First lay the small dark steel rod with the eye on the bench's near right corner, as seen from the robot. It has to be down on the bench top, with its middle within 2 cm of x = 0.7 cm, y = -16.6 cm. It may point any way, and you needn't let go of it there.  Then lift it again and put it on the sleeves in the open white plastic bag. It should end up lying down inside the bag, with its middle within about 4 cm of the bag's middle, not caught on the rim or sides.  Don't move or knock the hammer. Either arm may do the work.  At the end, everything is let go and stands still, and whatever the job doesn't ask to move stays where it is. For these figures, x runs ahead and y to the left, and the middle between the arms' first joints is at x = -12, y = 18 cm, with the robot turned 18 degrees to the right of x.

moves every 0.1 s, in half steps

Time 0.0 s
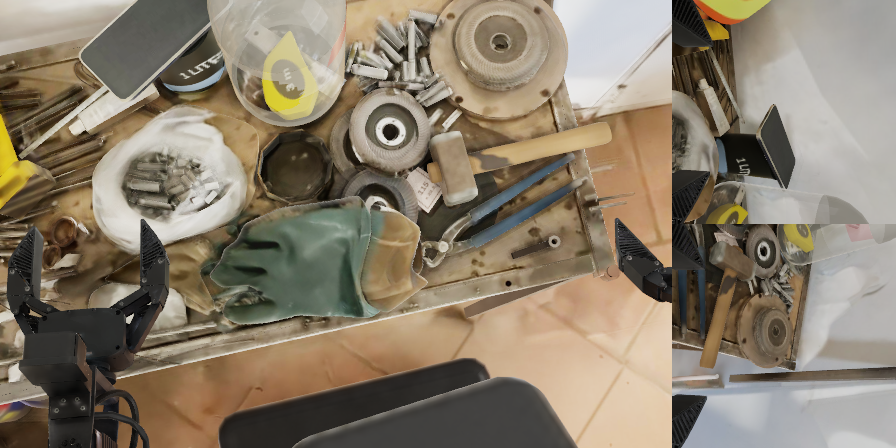C580 R580720297460557572587501548103e604678166 L438721291490527596600503509103e455694144

R496506499499490496500 L499498496
R495512496496482492500 L496498492
R492518493494472487489e579460528 L496496486e463478486
R492520493495468484489e591452538 L495494484e454472481
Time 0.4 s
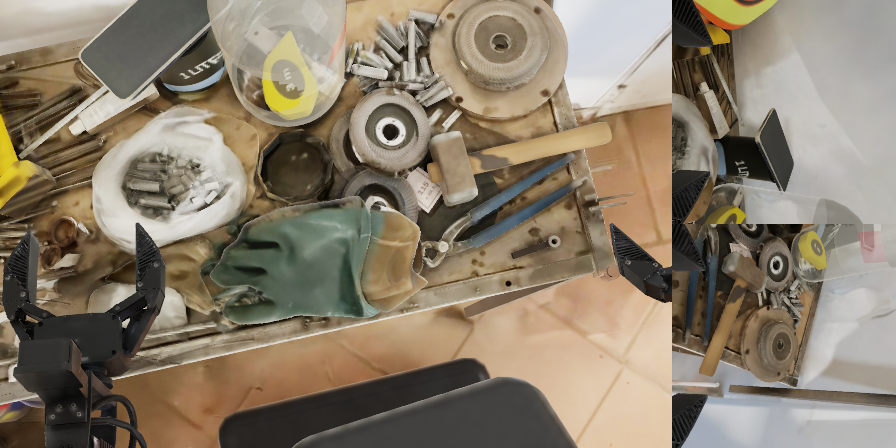C580 R578722296453560564579497561099e613675170 L437720289490526596599503510103e453692142

R493526489493464483482 L499498479
R493526489493464483487 L495496477
R494524492495466484484 L492496472
R492522493494466485489 L490492472e478462476
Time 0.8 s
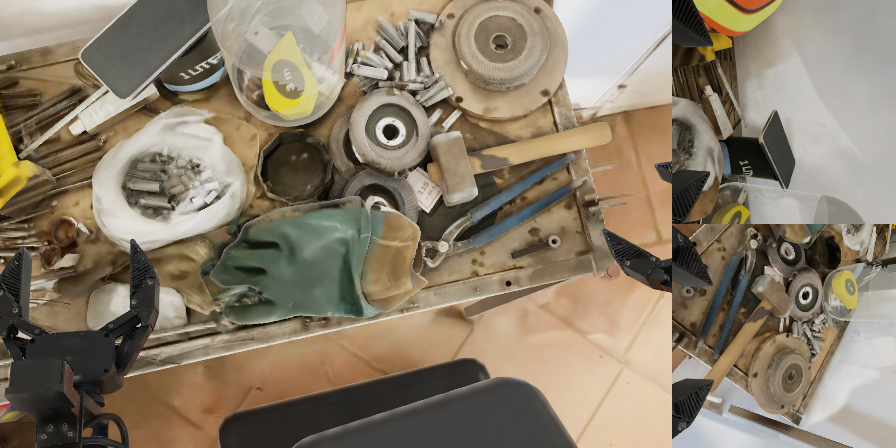C580 R576726294446569549561492579080e626669180 L436719285490526596600503509103e450686138

R492524493492466485484 L490494467e475456473
R492522493493466483488 L492494466
R490522492495464484483 L491496463
R490522492495464484488 L490494465
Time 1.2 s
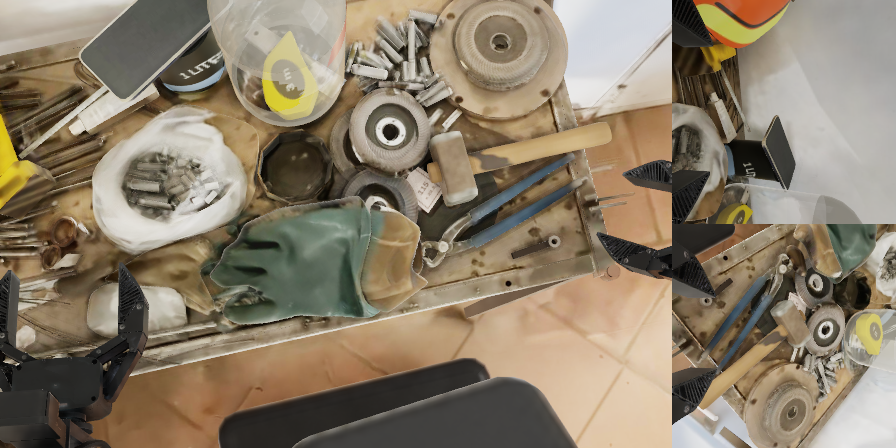C580 R574730293444576534541490590064e635665190 L434717280491526596600503509103e448679134

R492524491492466485483 L490496467e492460479
R490522491492466485488 L490494472e487460481
R490522492495464484483 L494498473
R490522492495464484488 L494496475
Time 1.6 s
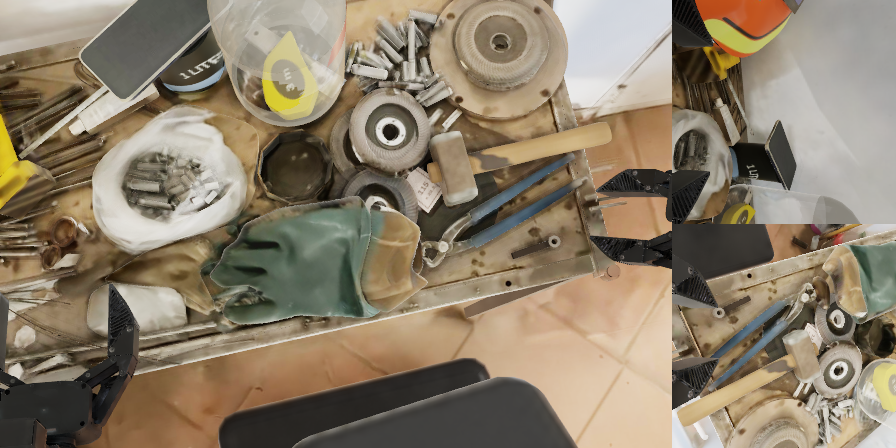C580 R572735291448584515513491599044e642660206 L432716274490526596600503509103e447672130

R492524493494464485483 L493496477
R492522493494464485488 L494496479
R491520495494468485489 L495498484e488474492
R491516495496474488494 L496498486e483476494
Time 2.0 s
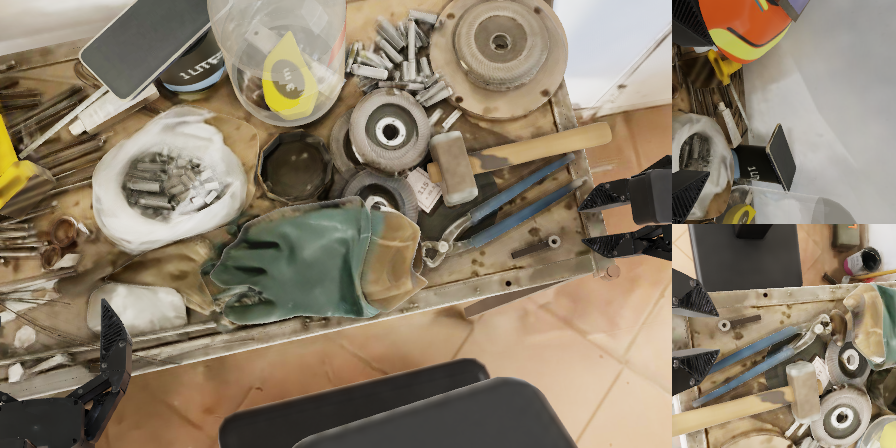C580 R571739289454589501492495599029e646656220 L431715270490526596599503510103e448668129

R495514496497478491500 L499500489
R497512497497480491500 L497502491
R496510499497482491500 L496500492
R494508498498482493500 L497500491
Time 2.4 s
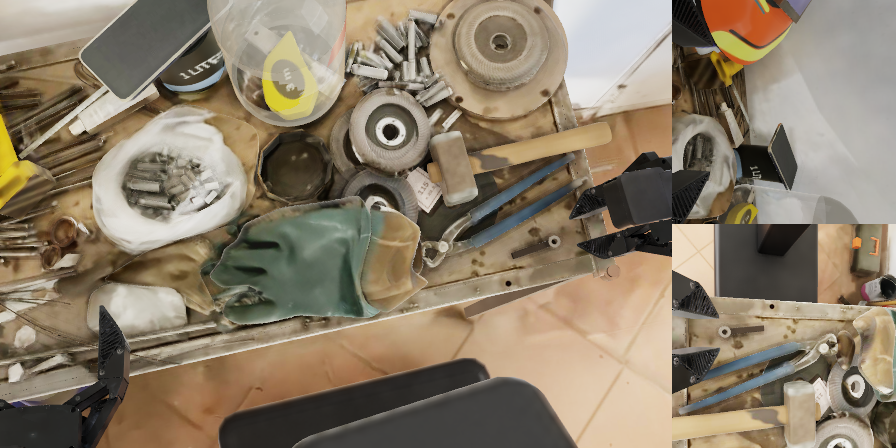C580 R569741288461592492476498597026e646652231 L430715269491527596600503509103e446665128

R496508499498486493500 L497500491
R498508499498488493500 L496500492
R498504499499492497500 L497500495e490490499
Le489492501
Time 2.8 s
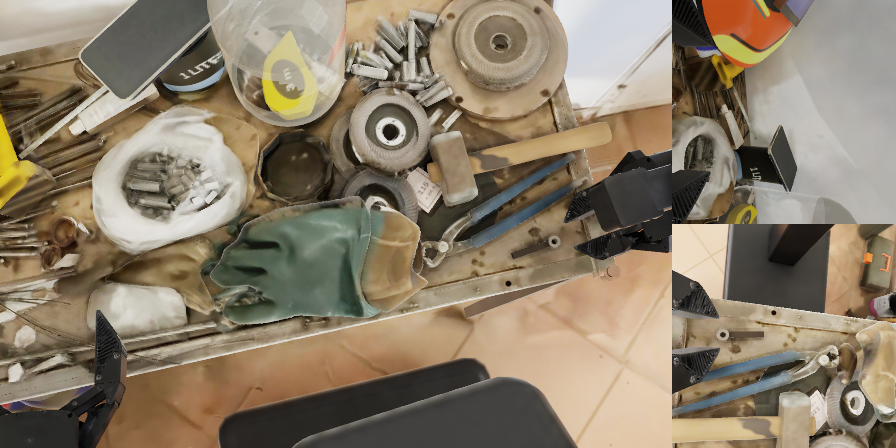C580 R569743288464593488469500595026e645650236 L430714268490526596599503509103e446664127

hold
hold
hold
R484510497
R467520491
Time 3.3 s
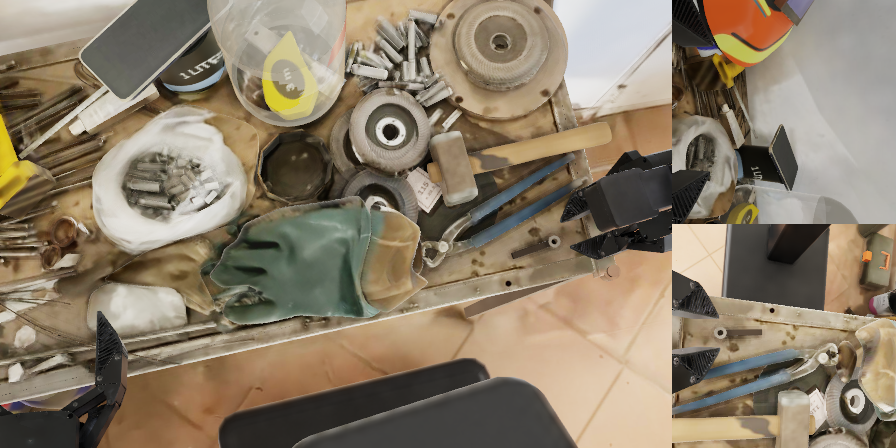C580 R567744288464592488469500595026e645649238 L430715267490527596600503509103e445663127

R461528485
R467530485
R479522487
R487522489
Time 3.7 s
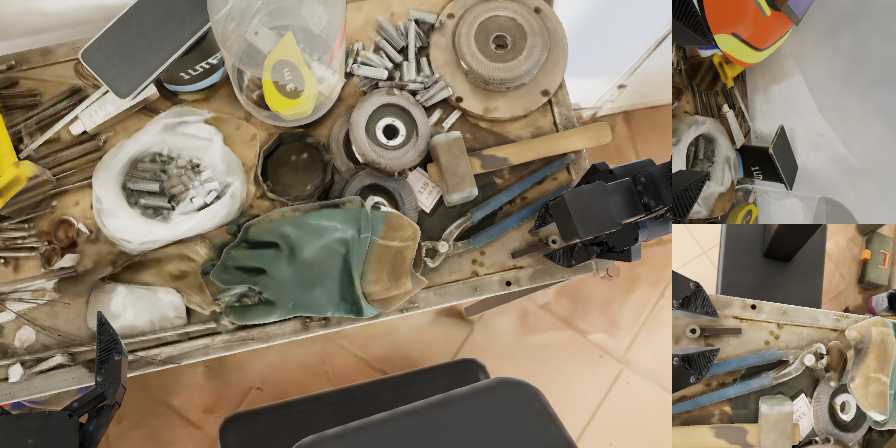C580 R561749286464592488469500595026e643646247 L430715267490527596600503509103e445663127

R490522492
R492522491
R496514492
R497512495
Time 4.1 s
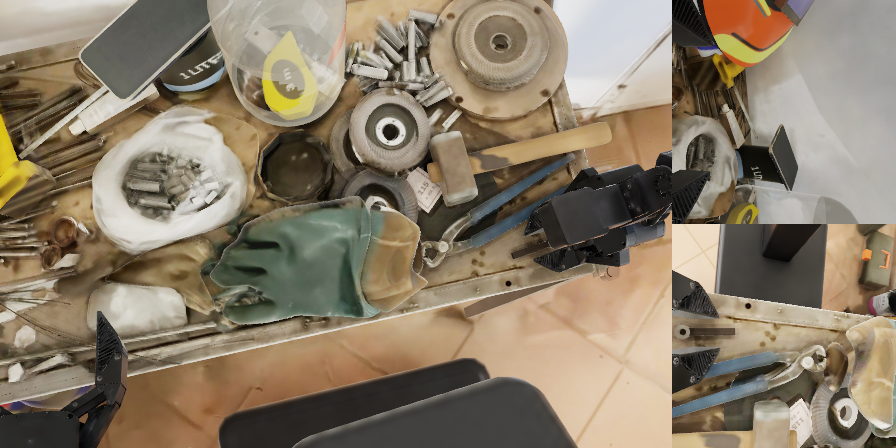C580 R559752285464593488469500595026e641645251 L430715267490527596600503509103e445663127

R497514497
R496514494
R496512494
R497512495
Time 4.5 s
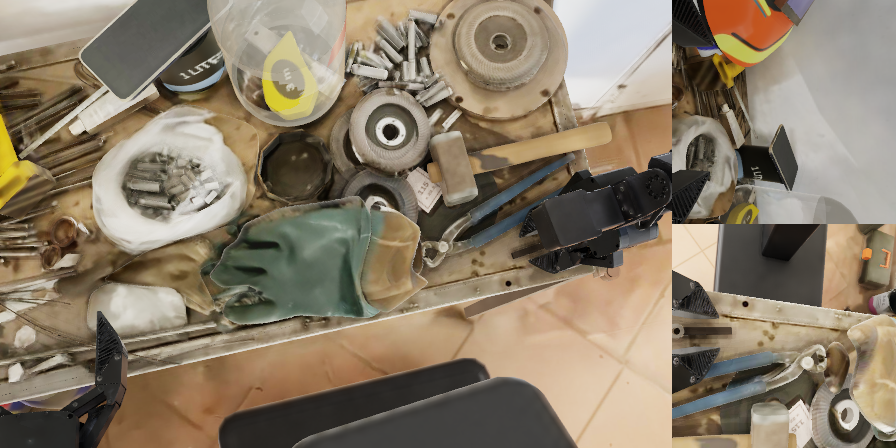C580 R558754285464593488469500595026e640644254 L430715267490527596600503509103e445663127

R497514495
R497510495498500499473
R499504496498498499473
R501502498500498500482
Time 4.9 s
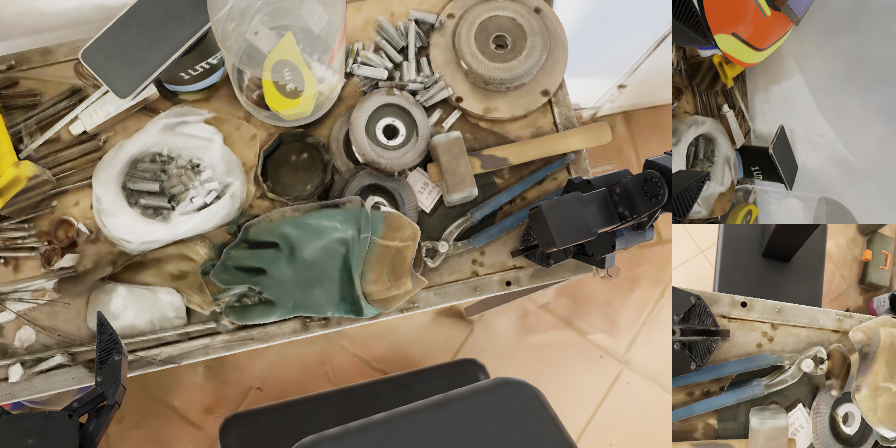C580 R558755285464593488468500595007e639644256 L430715267490527596600503509103e445663127

R501502498501500498494
R501502498500500500493
R501500498500500500493
hold
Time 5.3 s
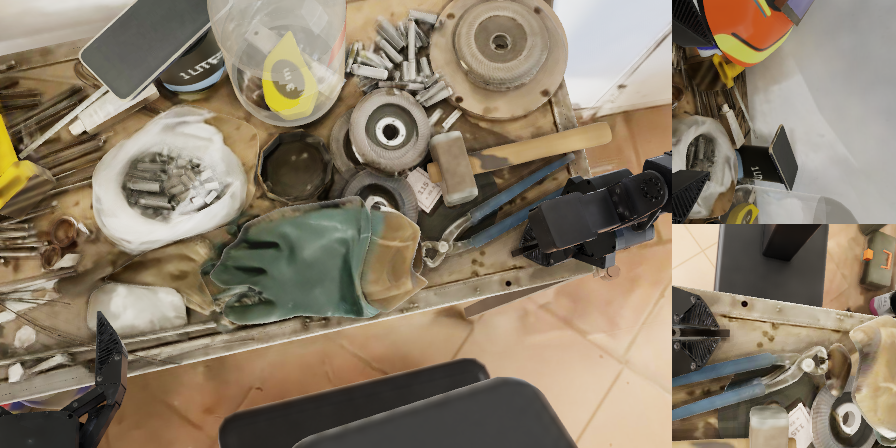C580 R558755285464593488468500595007e640644256 L430715267490527596600503509103e445663127

hold
hold
hold
R503486497
R507472498
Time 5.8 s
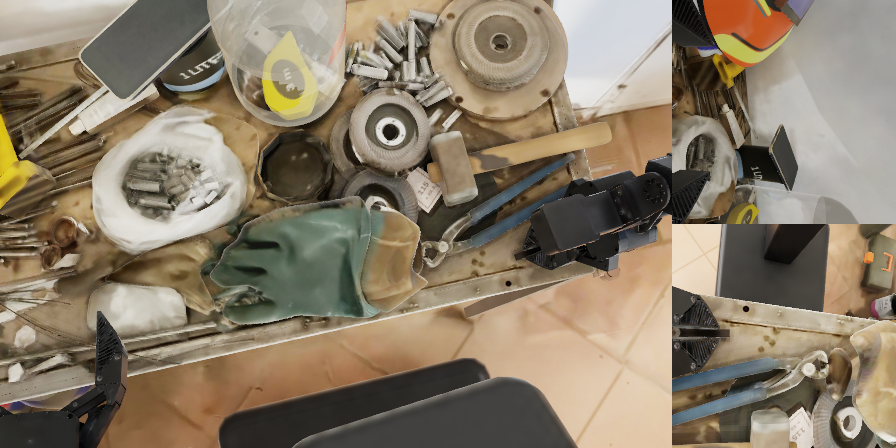C580 R559754284465593487468501595007e641644253 L430715267490527596600503509103e445663127

R525468502
R544472502
R529484501
R524494504
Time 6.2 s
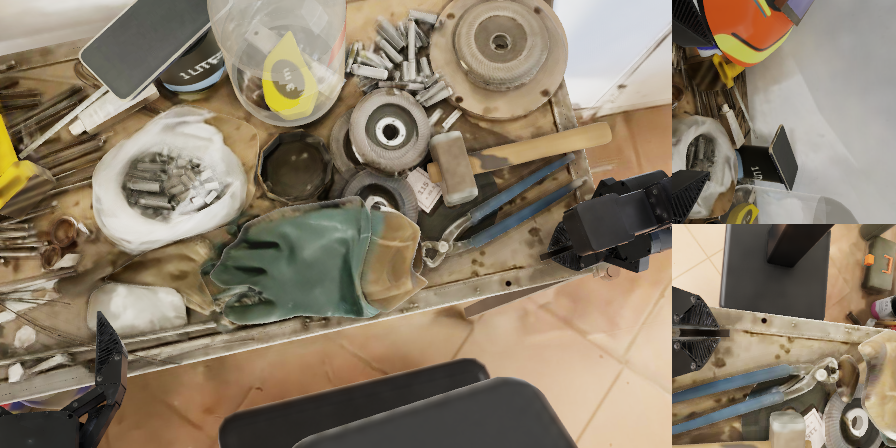C580 R566750283465593487468501595007e645649240 L430715267490527596600503509103e445663127

R531500502
R532504500
R524510497
R517514499
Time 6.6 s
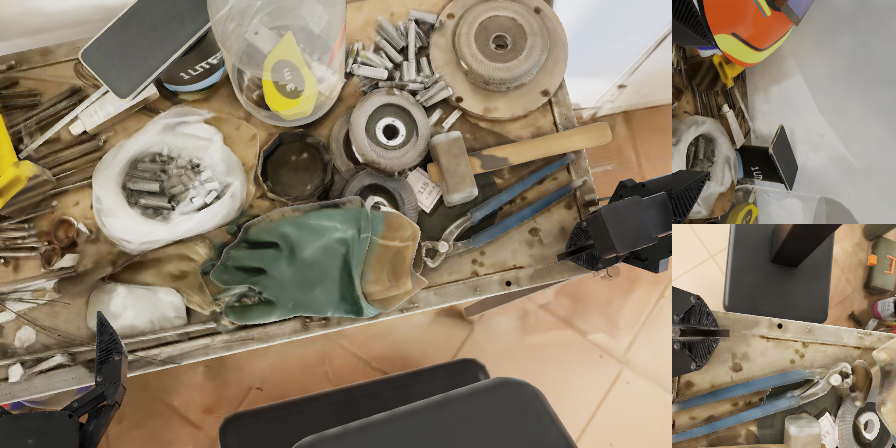C580 R571751283464593488468500595007e645651235 L430715267490527596600503509103e445663127

R517514499
R511510497
R505510497
R503512499
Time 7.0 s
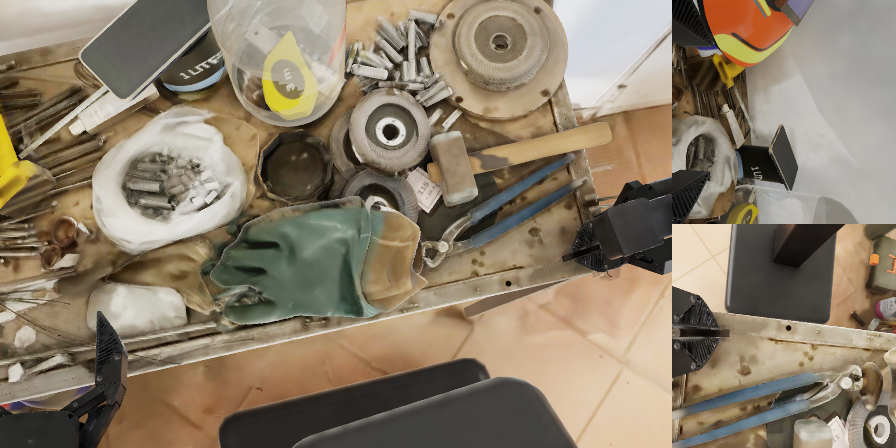C580 R572753283464593488468500595007e646651234 L430715267490527596600503509103e445663127

R503512499
R501512498
R499510497
R501508498
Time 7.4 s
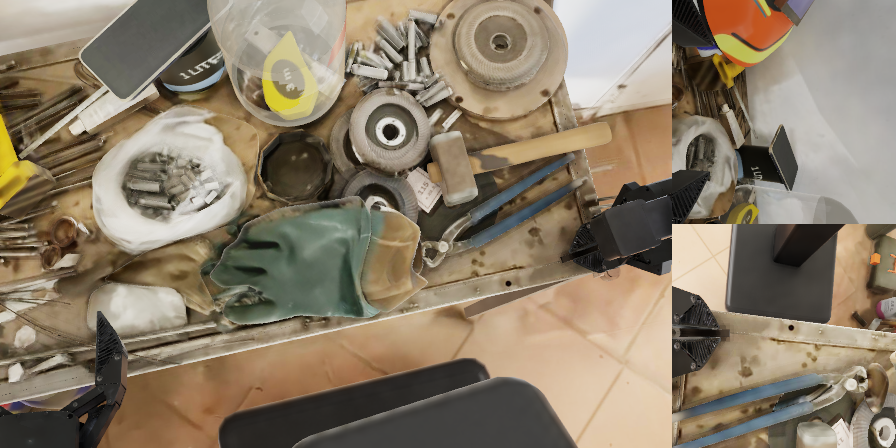C580 R573755283465593488468500595007e645650236 L430715267490527596600503509103e445663127

R501506498
R501506498
R501504498
hold
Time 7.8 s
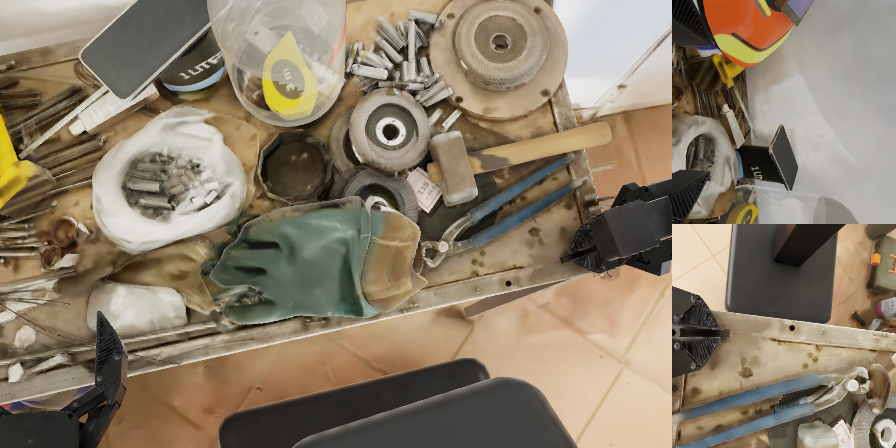C580 R573755283464593488468500595007e645650236 L430715267490527596600503509103e445663127

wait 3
R492488499
R485474501
R469450505504498501493
R461434510508498503493
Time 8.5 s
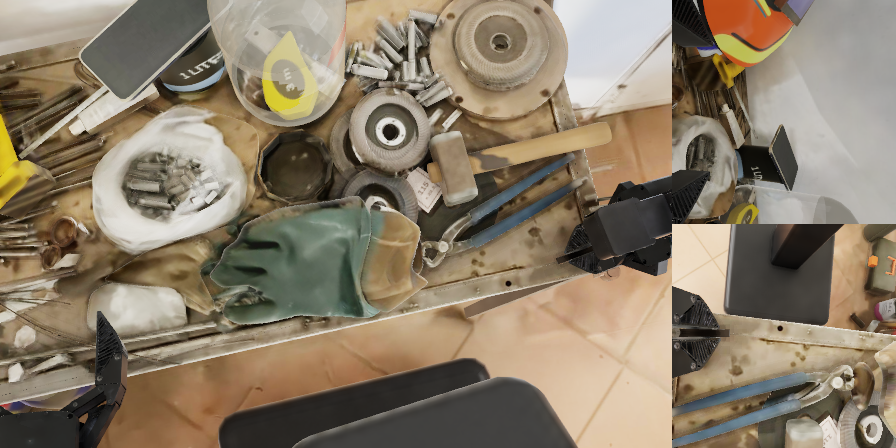C580 R569749283465593488468500595007e645650235 L430715267490527596600503509103e445663127

R449420513511498506493
R442412515513496506493
R429416517513496506493
R420424518513496506493
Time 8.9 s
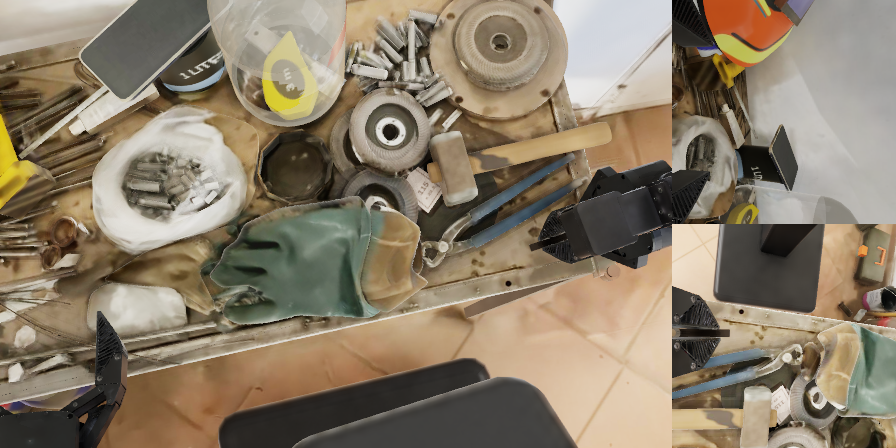C580 R557734284461592493467493594007e645649237 L430715267490527596600503509103e445663127

R423442517511494504493
R428458514510494501493
R439468514510494501493
R437478513510494501493
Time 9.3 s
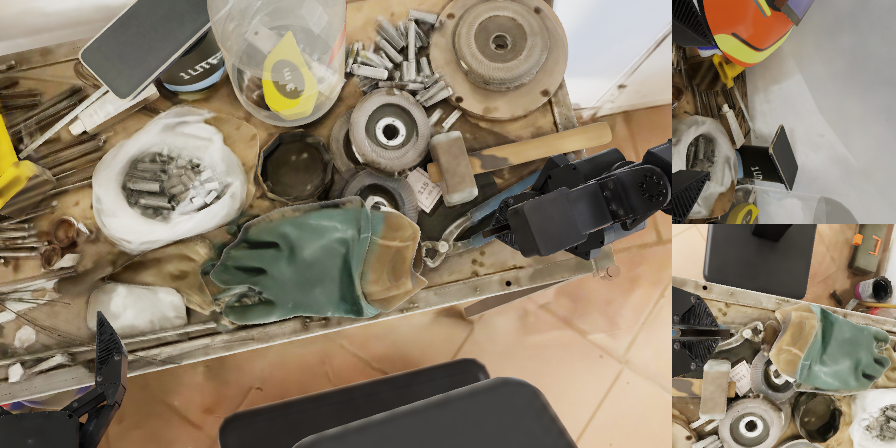C580 R543727287459591498466487593007e641641252 L430715267490527596600503509103e445663127

R430486513509496503493
R436490510508496501493
R436496510506496500493
R431500511508496501493
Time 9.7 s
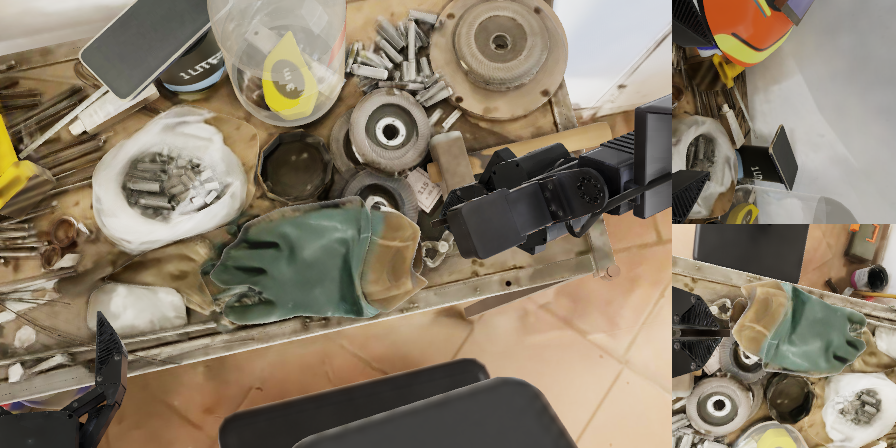C580 R531725289458591501465482592007e632632267 L430715267490527596600503509103e445663127

R434502510508496503493
R433502505506494502493
R428502508506496502493
R432500509508496503493
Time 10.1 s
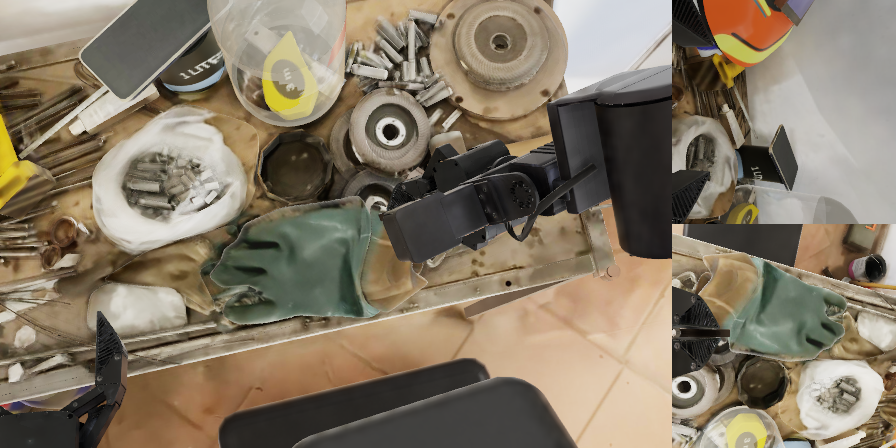C580 R516726291456590505463477590007e617628281 L430715267490527596600503509103e445663127

R432502507508496503493
R428502508506496502493
R430500507506496502493
R430500508508496503493
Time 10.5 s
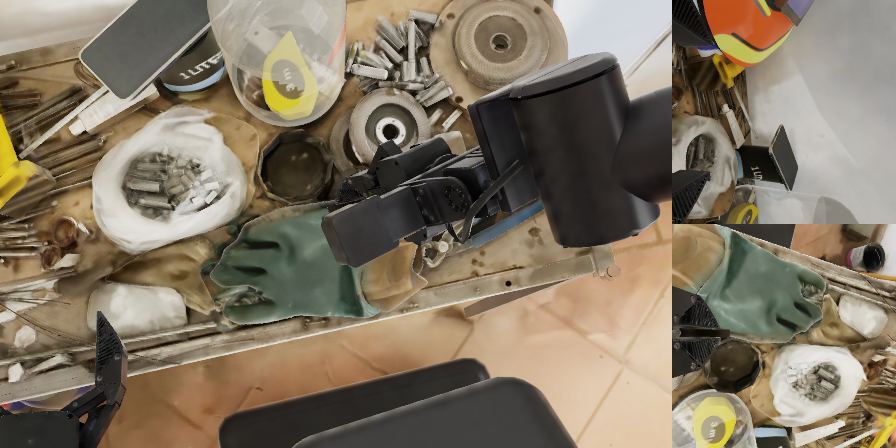C580 R504726293455589508462473588007e605628289 L430715267490527596600503509103e445663127

R426502507507496504493
R430502507505498504493
R432502507506498502493
R426500507508496503493
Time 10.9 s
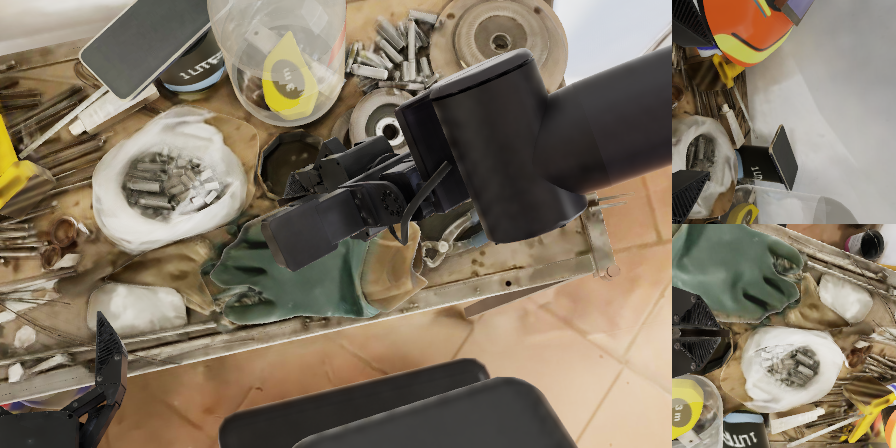C580 R488727295453587512461467586007e591630295 L430715267490527596600503509103e445663127

R429500506507496504493
R430506507505498504493
R429512510506498502493
R432512507506498502493
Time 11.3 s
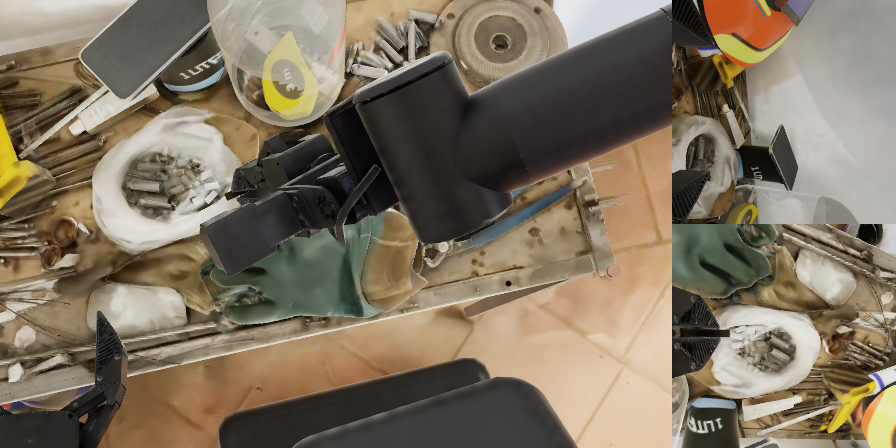C580 R475728297451586515460462584007e578632297 L430715267490527596600503509103e445663127

R434518510508498503493
R434526510507498504493
R441528508505498504493
R445538507
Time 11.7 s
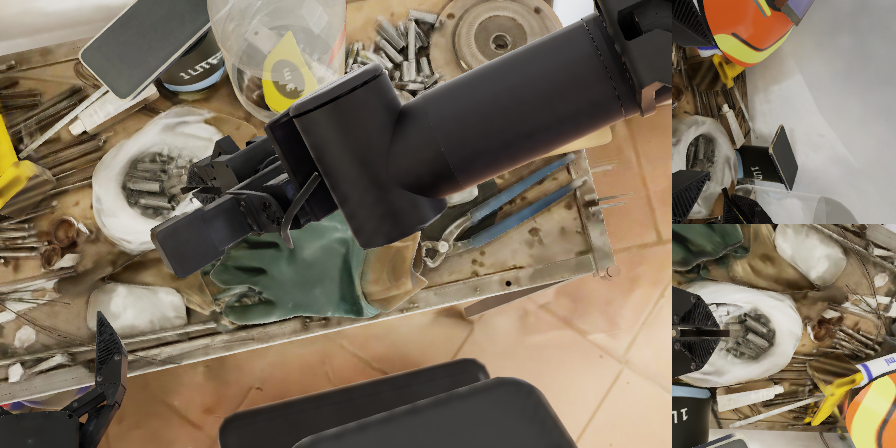C580 R464732299449584519460458582007e567637298 L430715267490527596600503509103e445663127

R446544512
R460538506
R468534506
R473532506e478542495
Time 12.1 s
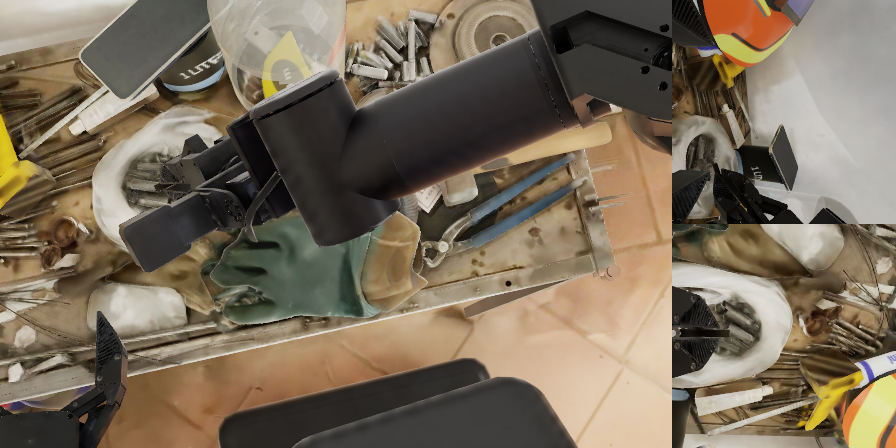C580 R454740302449584519460457581007e559643297 L430715267490527596600503509103e445663127

R475532505e483546494
R484520497
R488516498
R488514504
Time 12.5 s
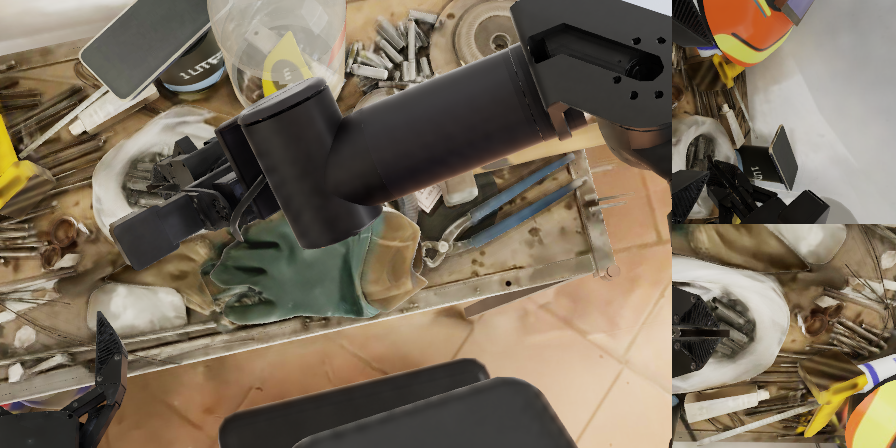C580 R451745302449584519460458581007e556649296 L430715267490527596600503509103e445663127

R489516503
R489514501e497528495
R492510499e499530496
R492510497
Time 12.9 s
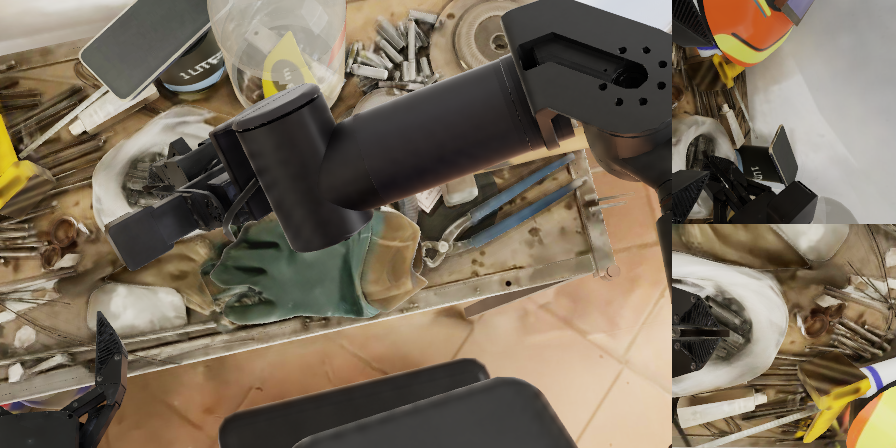C580 R450748303449584519460458581007e555653295 L430715267490527596600503509103e445663127

R493508502
R491508501
R494508500
R496504499e501516496
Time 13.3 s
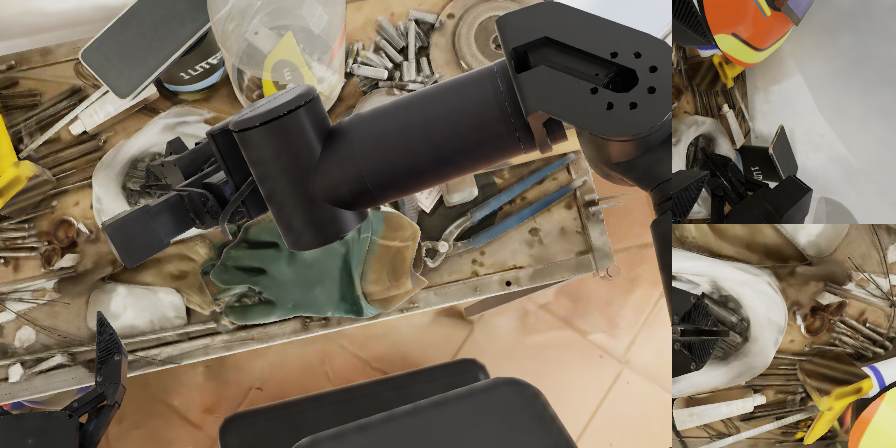C580 R448749303449584519460458582007e554654295 L430715267490527596600503509103e445663127

Re503514497
hold
hold
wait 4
R502500501500500500516
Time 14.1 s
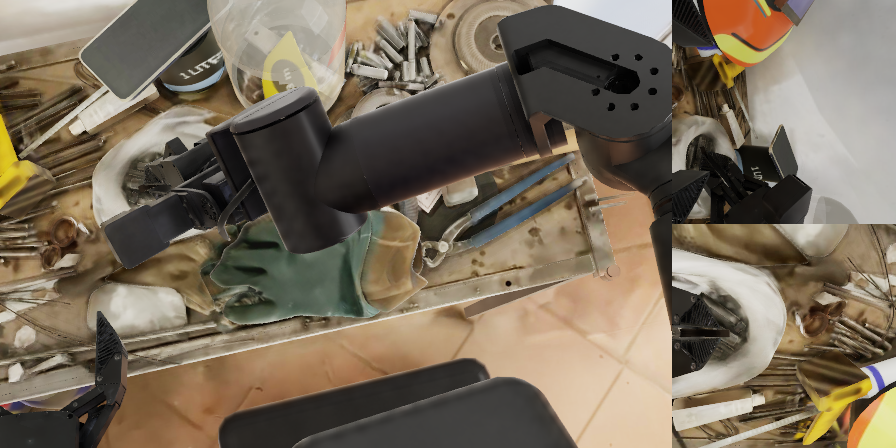C580 R448749303449584519460458581008e555656295 L430715267490527596600503509103e445663127

R502498501500500500516
R502498501500500500513
R500496500500500500505
R504486499
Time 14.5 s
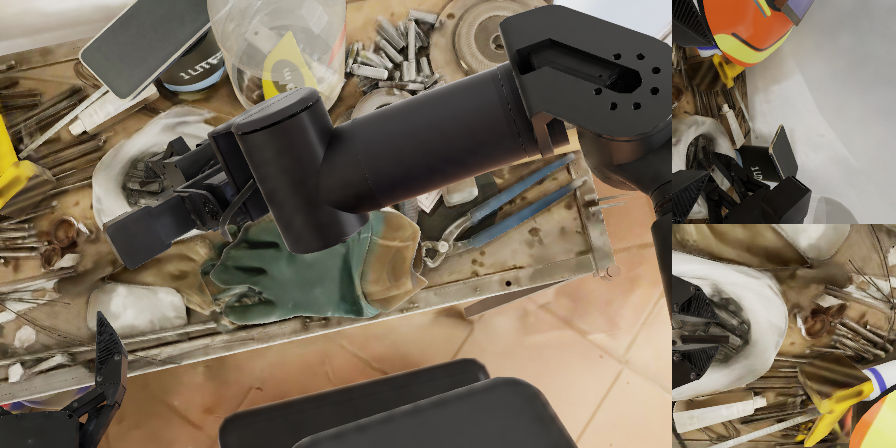C580 R449749302449584518460458582021e556656295 L430715267490527596600503509103e445663127

R509476497e518504504
R518458497e529498507
R522452490
R527444490499498502513
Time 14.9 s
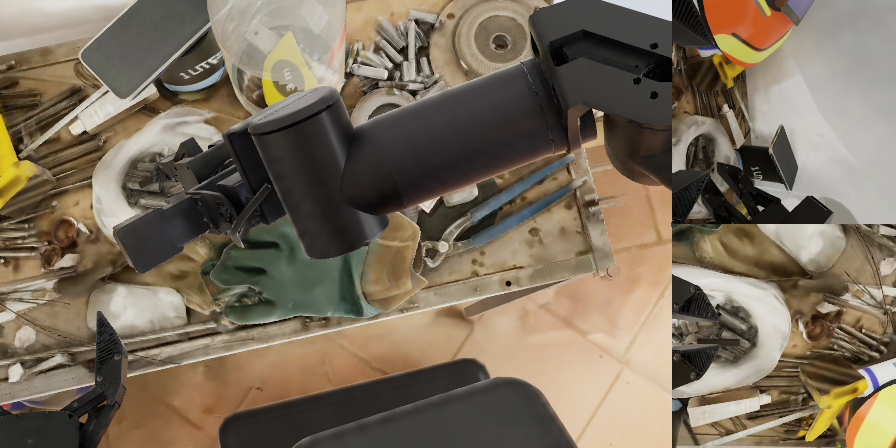C580 R454742300450585518460459582023e561655296 L430715267490527596600503509103e445663127

R527434494502500501513
R525442495502500501515
R514452496503498503509
R508474501501500503505
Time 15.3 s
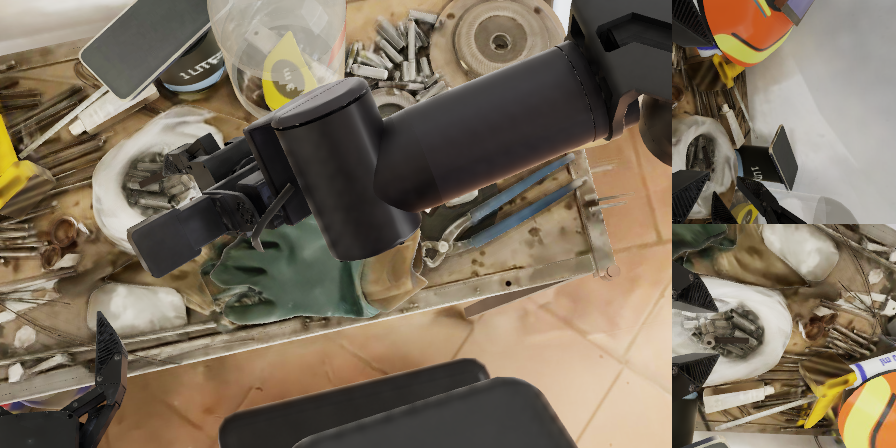C580 R458734299450585518459459582038e566650297 L430715267490527596600503509103e445663127

R501488504
R498494506
R497496503
R497496503
R497496503
R497496503
R497496503
R497496503
hold
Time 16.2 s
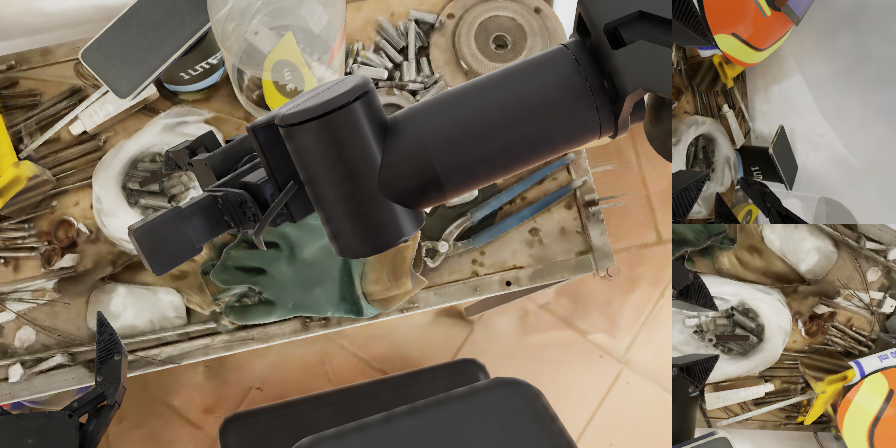C580 R459733299449584518460459582039e567649298 L430715267490527596600503509103e445663127

hold
hold
hold
hold
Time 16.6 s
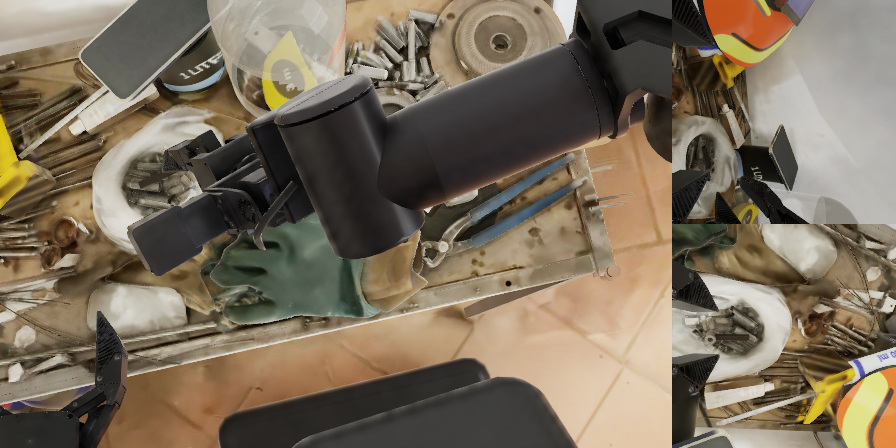C580 R458732299449584518460458582039e567649298 L430715267490527596600503509103e445663127

hold
hold
hold
hold
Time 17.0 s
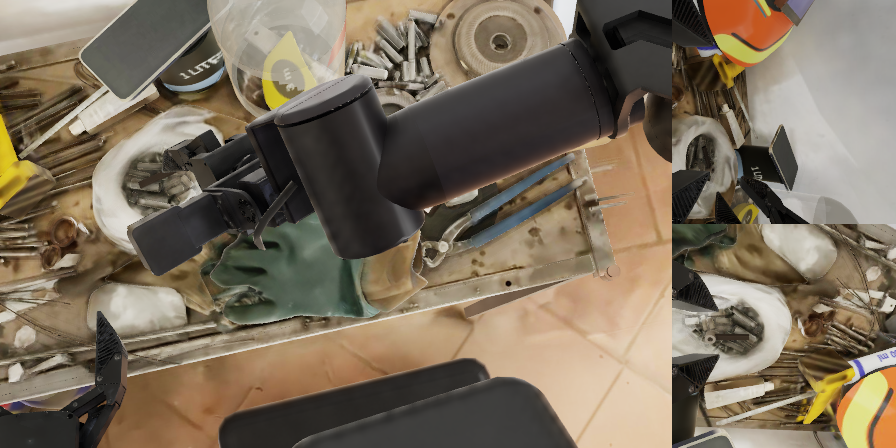C580 R458732299449584518460458582039e566649298 L430715267490527596600503509103e445663127

hold
hold
hold
hold
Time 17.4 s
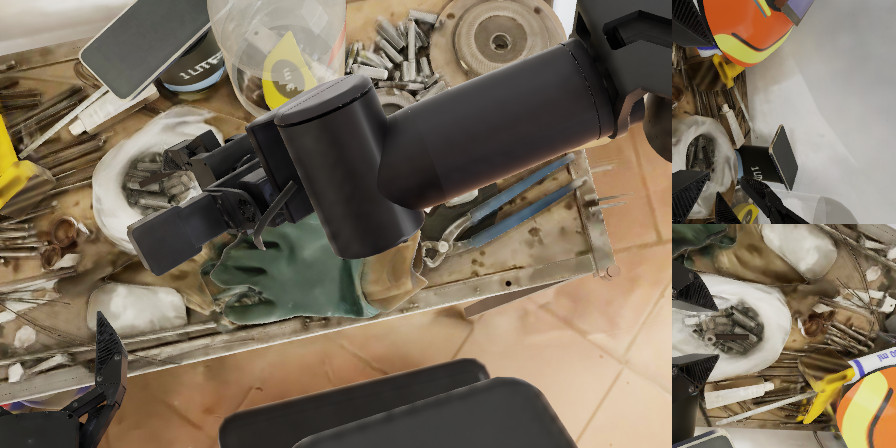C580 R458732299449584518460458582039e566649298 L430715267490527596600503509103e445663127

done
